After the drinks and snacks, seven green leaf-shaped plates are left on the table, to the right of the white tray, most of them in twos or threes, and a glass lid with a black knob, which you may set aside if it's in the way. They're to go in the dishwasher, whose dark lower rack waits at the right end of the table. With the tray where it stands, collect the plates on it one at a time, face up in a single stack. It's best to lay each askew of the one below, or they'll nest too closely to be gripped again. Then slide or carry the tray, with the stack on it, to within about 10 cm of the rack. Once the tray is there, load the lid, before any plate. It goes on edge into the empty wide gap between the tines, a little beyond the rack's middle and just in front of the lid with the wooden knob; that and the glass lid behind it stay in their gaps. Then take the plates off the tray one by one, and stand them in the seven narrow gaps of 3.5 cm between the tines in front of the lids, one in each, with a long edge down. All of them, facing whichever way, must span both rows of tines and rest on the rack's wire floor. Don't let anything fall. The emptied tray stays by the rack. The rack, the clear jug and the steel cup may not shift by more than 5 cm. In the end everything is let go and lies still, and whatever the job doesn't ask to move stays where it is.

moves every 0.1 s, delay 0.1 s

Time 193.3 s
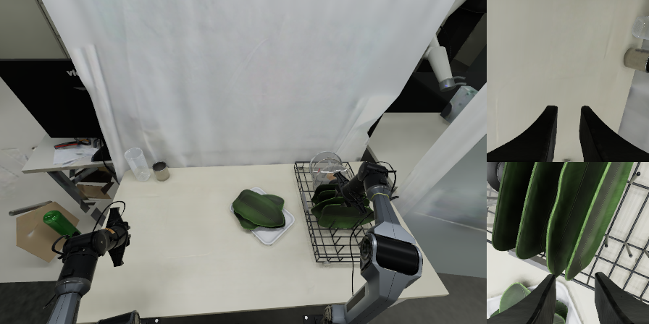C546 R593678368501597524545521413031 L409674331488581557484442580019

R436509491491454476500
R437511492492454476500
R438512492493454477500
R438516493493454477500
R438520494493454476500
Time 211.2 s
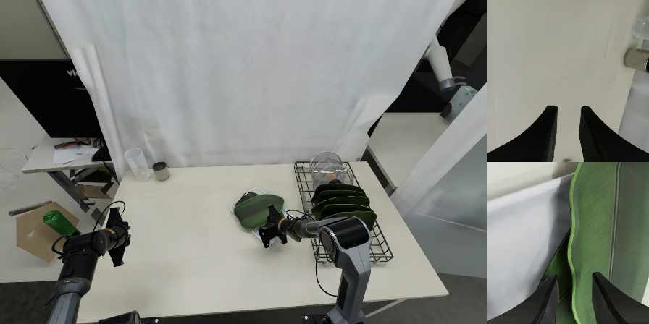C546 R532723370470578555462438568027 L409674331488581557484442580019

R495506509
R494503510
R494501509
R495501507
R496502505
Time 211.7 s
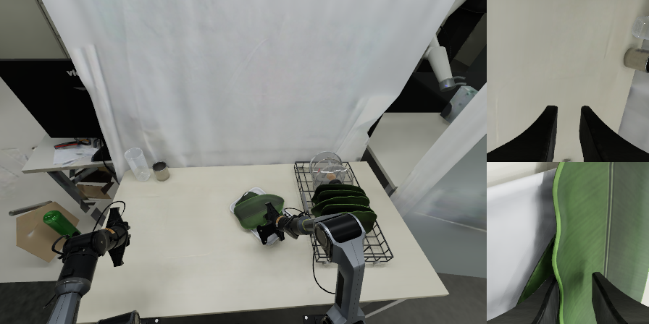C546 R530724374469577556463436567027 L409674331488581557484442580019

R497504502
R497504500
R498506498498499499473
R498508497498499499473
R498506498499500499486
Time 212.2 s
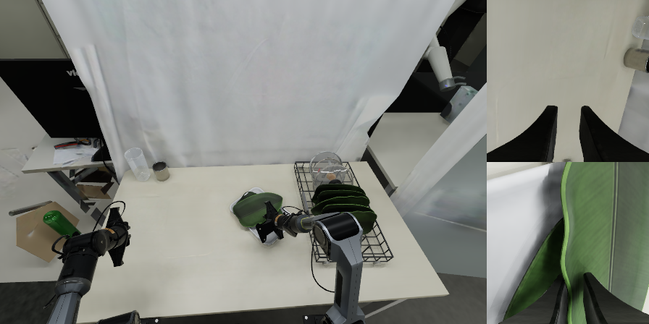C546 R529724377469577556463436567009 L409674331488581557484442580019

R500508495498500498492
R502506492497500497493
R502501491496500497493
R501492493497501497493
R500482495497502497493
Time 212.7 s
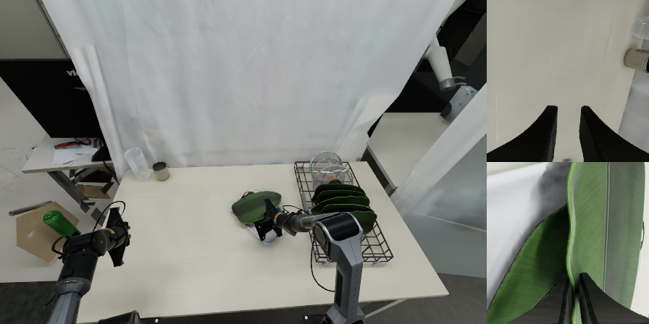C546 R528721378468574559465433565006 L409674331488581557484442580019

R498472499499502496494
R497467501501502495500
R498461500504502495500
R499456499506502497500
R498454501506503498498
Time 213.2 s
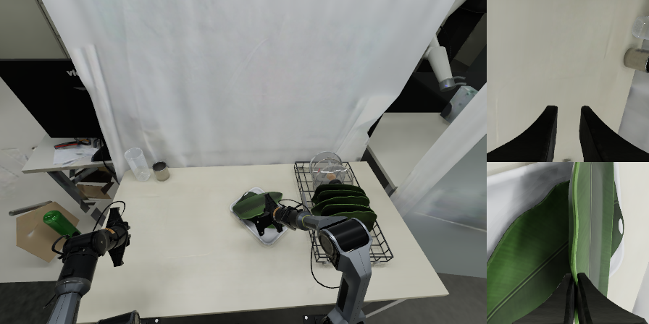C546 R528712378473576560463435566003 L409674331488581557484442580019

R496455502505504498498
R496468501503503499498
R497479501
R497486501
R497489501
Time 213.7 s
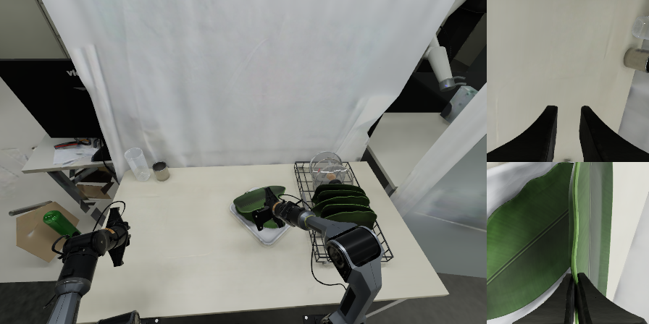C546 R528702378478574563464434566003 L409674331488581557484442580019

R497488501
R496487502503499500498
R496489502
R497493501
R499497500
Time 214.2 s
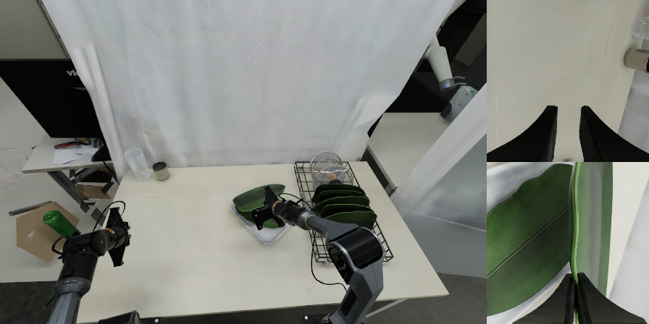C546 R527700379477573564464433564003 L409674331488581557484442580019

hold
hold
hold
R505495497498507505498
R509490493496514510498
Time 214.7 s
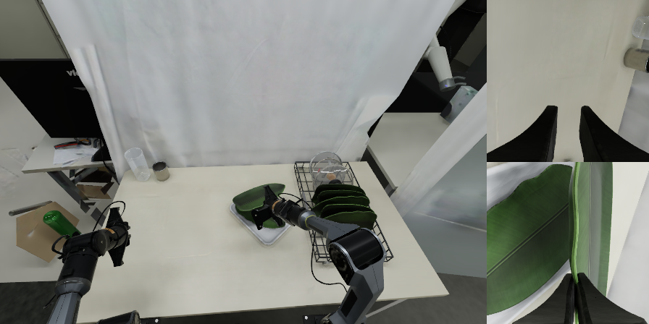C546 R527699379477573564464432564003 L409674331488581557484442580019

R516482487493524518498
R521479482490532524498
R525477479488537528498
R527476479487539530498
R529476480488539531498
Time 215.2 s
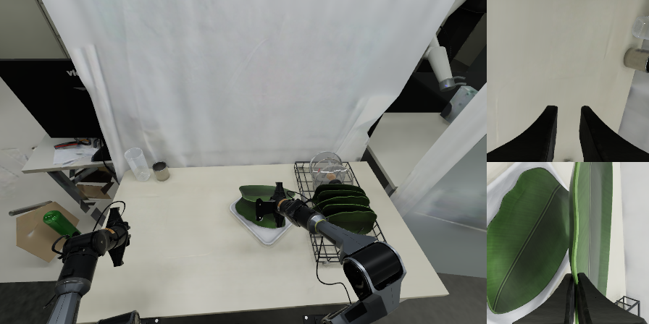C546 R534687373482573565514436576003 L409674331488581557484442580019

R529476480488539532498
R528476480489538533498
R528475481490538534498
R528474482490537534498
R528474483491537534498
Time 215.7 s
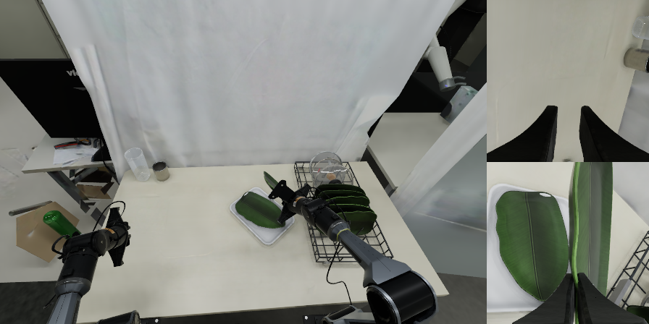C546 R544676367483574565569462561003 L409674331488581557484442580019

R529473484491536534498
R529470485493536535498
R530468486494536535498
R530468485494537535498
R532469485495537534498
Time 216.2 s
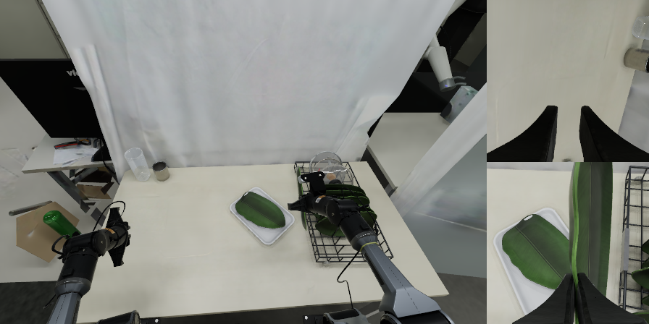C546 R556663360482574565598508518003 L409674331488581557484442580019

R534470484495537534498
R538471483495537533498
R540473482495537533498
R546478480494539530498
R552483478492540528498
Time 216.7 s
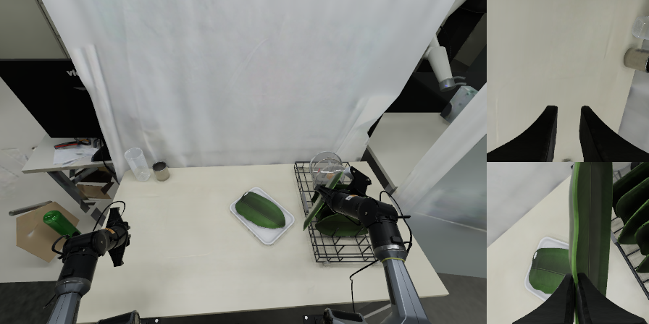C546 R573650352488572569575552460003 L409674331488581557484442580019

R561494477489542524498
R567502476487542521498
R570518482485539521498
R573533489483536521498
R558545501486525519498
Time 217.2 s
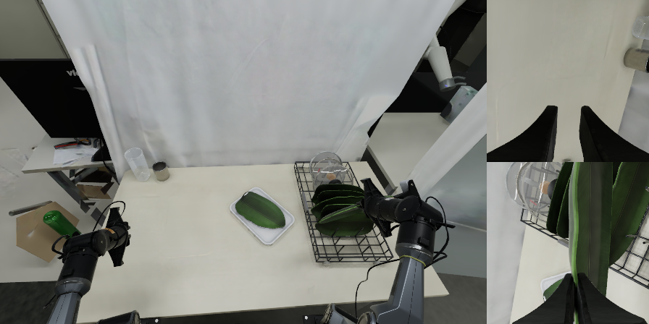C546 R598648345503579561528558423003 L409674331488581557484442580019

R541550510490515517498
R521544511493506511498
R509538510496503506498
R504525506498501503498
R502516504
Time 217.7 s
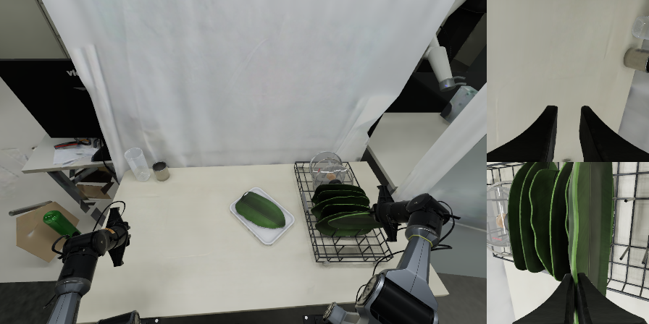C546 R610663346500587550504550413003 L409674331488581557484442580019

R501510503
R500509502
R500509502
R500509502
R500507502
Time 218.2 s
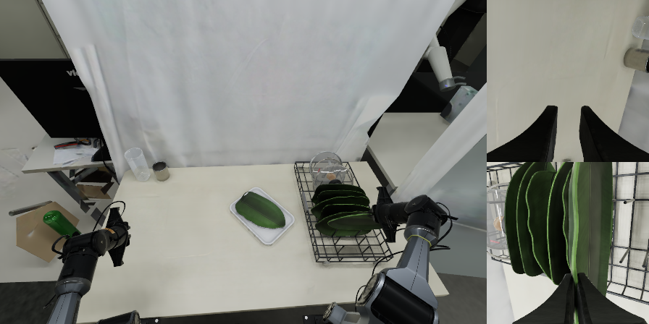C546 R611665347500587549503549413003 L409674331488581557484442580019

R500505501
R500502500
hold
hold
hold
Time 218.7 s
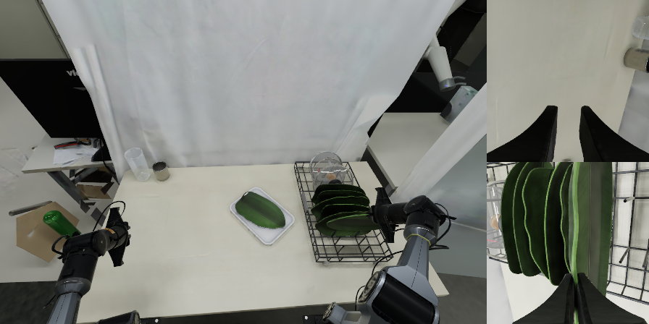C546 R611667347499587549503549413003 L409674331488581557484442580019

R501506501499500500498
R501512502
R501520503497500500498
R500525503496500499498
R500529505495500499498
R501532505494500499498
R501533507493500499498
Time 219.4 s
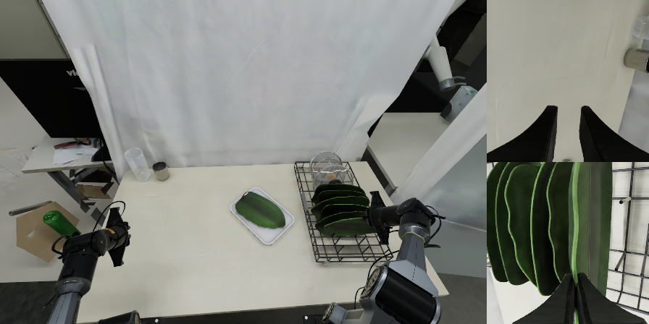C546 R611676349499589545503545411003 L409674331488581557484442580019

R501533507492500499498
R501530507492501499498
R501527505492501499498
R501521503493501499498
R501517502495500499498
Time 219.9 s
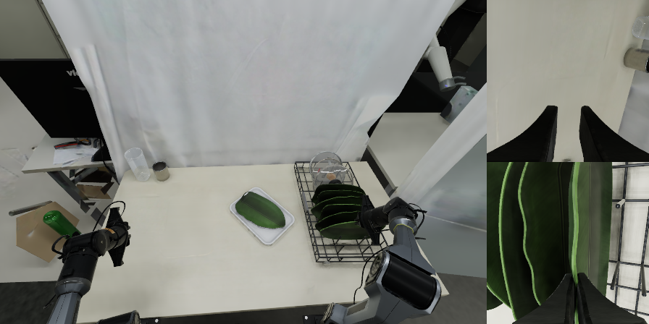C546 R611689352499593535503536407003 L409674331488581557484442580019

R501510500497500499498
R500505500
R500502499499500500514
R500501499499500500512
R500501500499500500526
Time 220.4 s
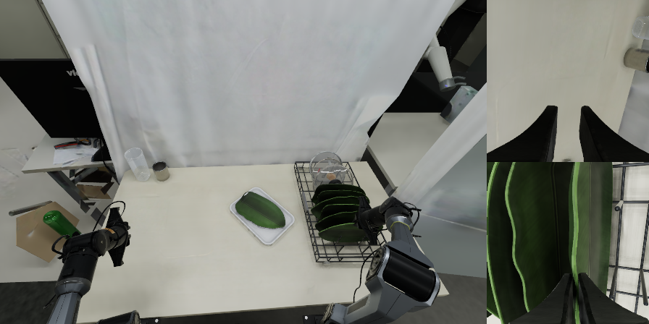C546 R611691353499594534503534406009 L409674331488581557484442580019

R500501500498500500518
R500501501498500500510
hold
hold
hold
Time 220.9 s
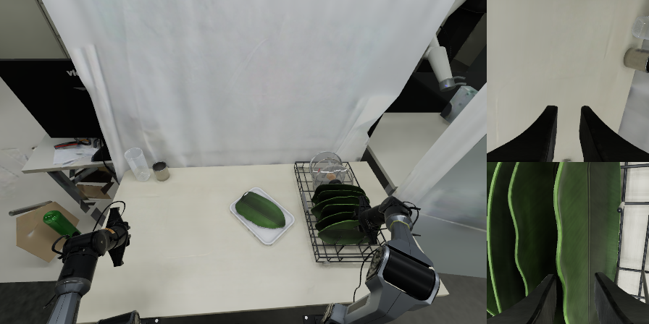C546 R611691353500594534503534406031 L409674331488581557484442580019

R499501499
R498501498
R498501498
hold
hold
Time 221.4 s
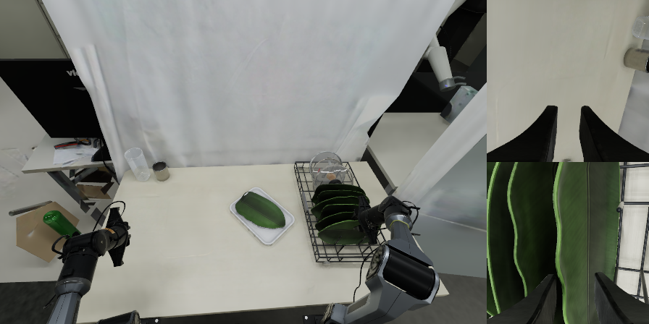C546 R611692353499594533504533406031 L409674331488581557484442580019

hold
hold
R500488500
R500477500
R489464500498492496500
R477455498497484492500
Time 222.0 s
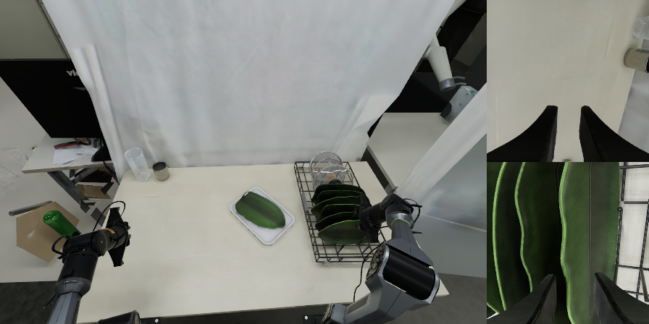C546 R611688353499595532505532405031 L409674331488581557484442580019

R460462499494471486500
R450474500491463482500
R444488502490457480500
R443495504490455480500
R443501505491455480500
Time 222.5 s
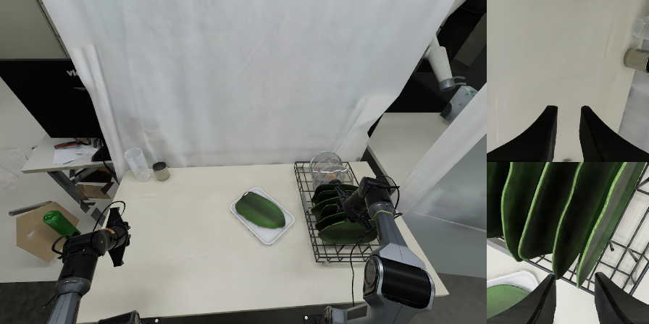C546 R590678354507598521556513418031 L409674331488581557484442580019

R443504506492454479500
R442511507492454479500
R441517508491454479500
R439522509492455479500
R438524510493455479500
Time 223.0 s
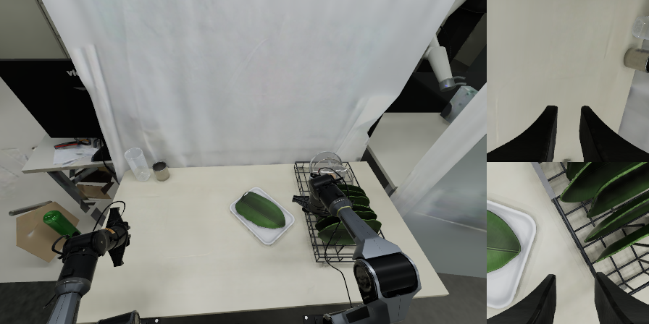C546 R564683356521596519594485470031 L409674331488581557484442580019

R436526512495455478496
R434527514496454478500
R431529516498454477500
R428530518500454477500
R427534519503456477500
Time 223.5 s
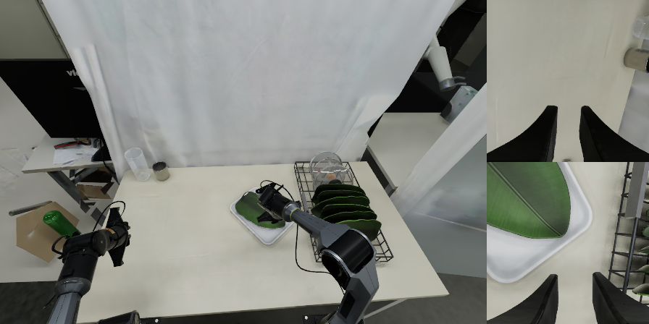C546 R539694359535589528587457526028 L409674331488581557484442580019

R427537520504457477500
R439542522505463480500
R450546523505469483500
R473542522503481490500
R491537520502490496500
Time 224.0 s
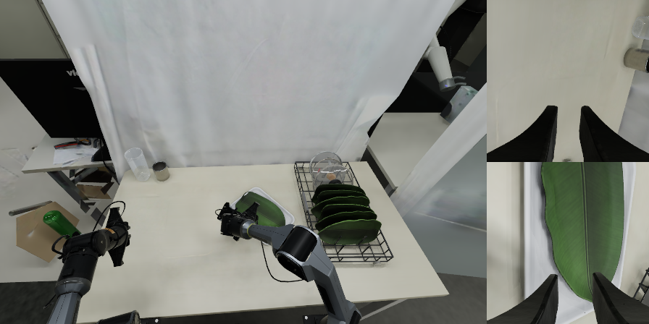C546 R514713366538576552546436561028 L409674331488581557484442580019

R500527515501496500500
R504521513
R504512508
R503506505
R502502503
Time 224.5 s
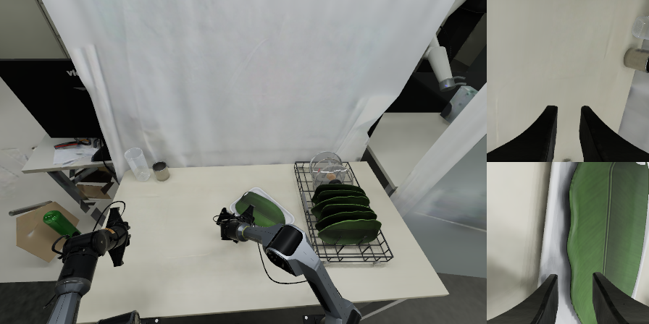C546 R512722370536575555540434563028 L409674331488581557484442580019

R502501502
R502501502
R502501502
R502501501
R502501501
hold
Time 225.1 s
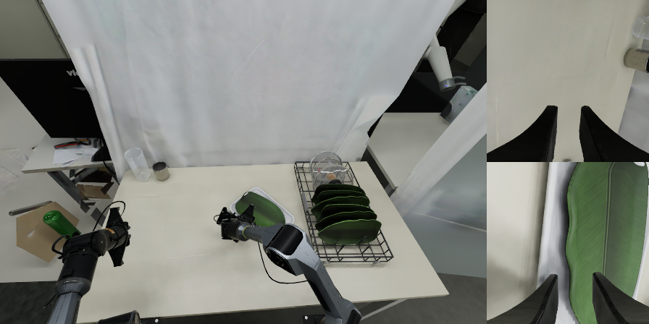C546 R513723371536575555541434563028 L409674331488581557484442580019

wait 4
R502503502
R503506504
R505508506
R506508507
R506507508
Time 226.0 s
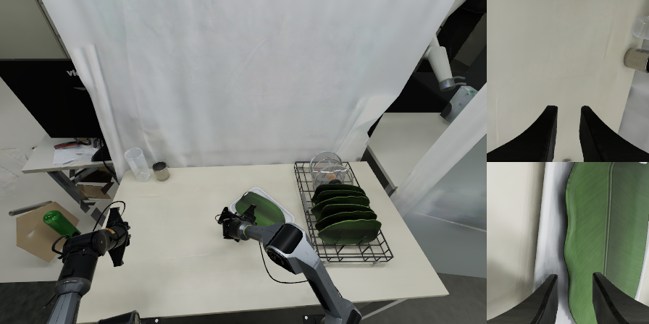C546 R514725372536575555541434563028 L409674331488581557484442580019

R506506509
R504504507
R503502507
R502501507
R501501506
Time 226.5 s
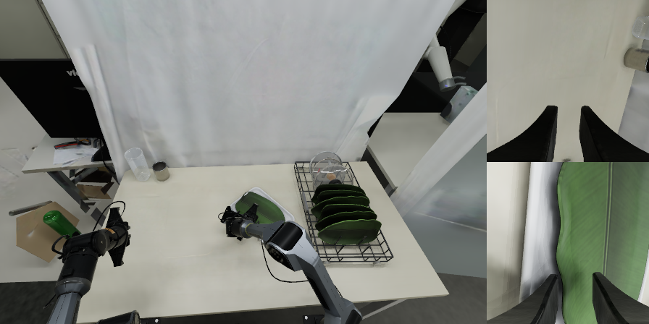C546 R516727375536575555542434563028 L409674331488581557484442580019

R500501506
R500501506
R500502507
R500503507
R500503505
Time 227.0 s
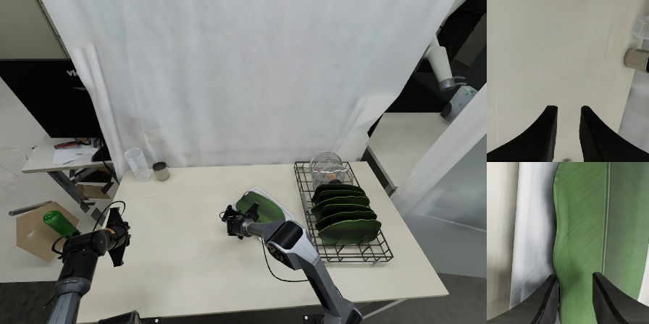C546 R517727376536575555542434562028 L409674331488581557484442580019

R499503504
R499503503
R499503502
R499503502
R499503502
R499503501
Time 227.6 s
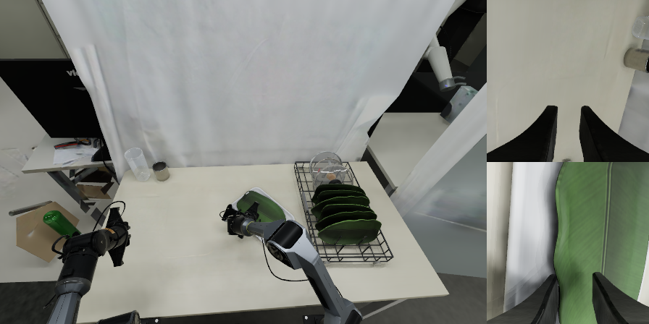C546 R517727377536575555541434562028 L409674331488581557484442580019

R500503500
R500503499
R500502499
R500502499
R501502499
R501504499
R501505500
R501507500500501499472
R501509499500501499472
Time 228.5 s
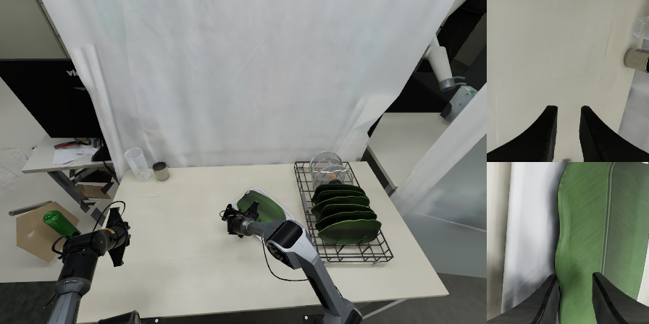C546 R517727378536575556541434563021 L409674331488581557484442580019

R501506499500501500487
R501504499499500500493
R501497498499499499493
R502489498499499499493
R504480500
R505471503
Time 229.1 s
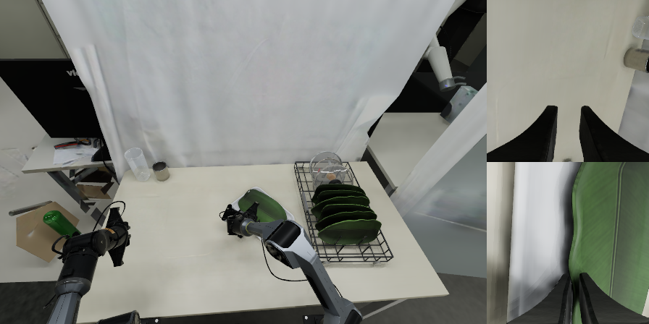C546 R517728378536575556542434562007 L409674331488581557484442580019

R507459506
R508449509
R506444507
R504441504
R504445501502502500500
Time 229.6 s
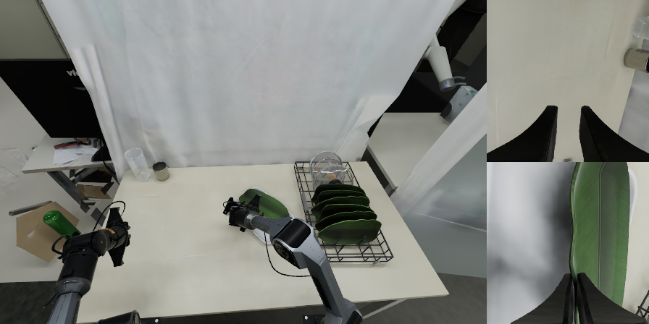C546 R519715380535576555540435565003 L409674331488581557484442580019

R503449500
R503461500502502500500
R502469500503502500500
R502476500503502501498
R501479501503501501498
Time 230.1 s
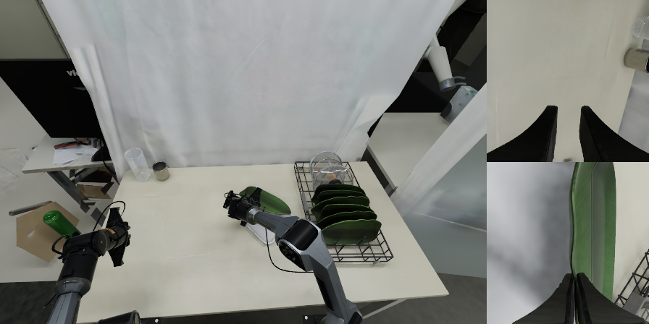C546 R519708380536576553540435565003 L409674331488581557484442580019

R501479501504501501498
R501478501504501501498
R501482501503501501498
R500488501
R500494501
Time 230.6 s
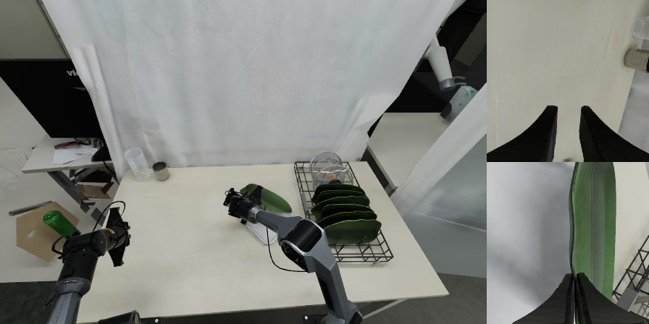C546 R520703380536576555542434563002 L409674331488581557484442580019

R499498500
hold
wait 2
R508490494500505506498
R515479489500510513498
R527463479501519524498
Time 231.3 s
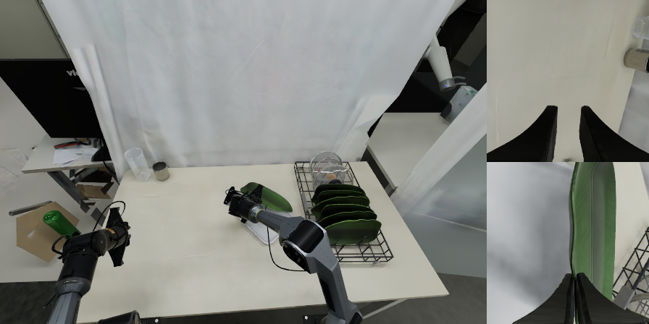C546 R521699379535576554546436561002 L409674331488581557484442580019

R536455473502526533498
R540451470504531538498
R539450470505532540498
R537452471506532541498
R536453472506532540498
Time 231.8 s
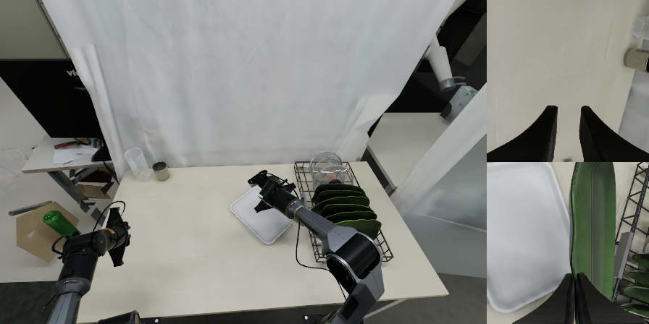C546 R539676368517586548589466529002 L409674331488581557484442580019

R536455473507533540498
R537456474507534539498
R539458473508535538498
R541459473508535537498
R545464471507537535498
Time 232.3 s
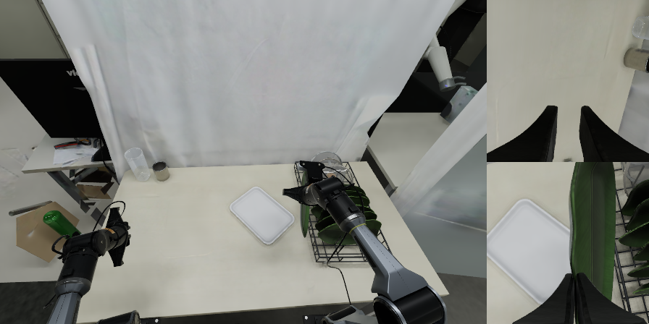C546 R556657358499585553598510485002 L409674331488581557484442580019

R548468471507538533498
R555477469506540529498
R561485468504541526498
R566498468502542523498
R569507470501542521498
